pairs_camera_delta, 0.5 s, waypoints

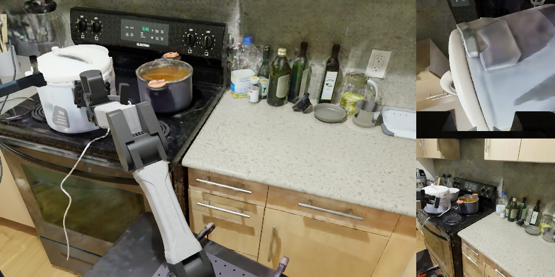R -421 -166 1053, -43 -42 79, -18 91 38, 22. Camera 1189, 0 -82 -58

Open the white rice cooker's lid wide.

position x=+5 y=+5 z=+11 rotation rx=-1.1 ry=+1.3 rz=+0.8 grip=-1
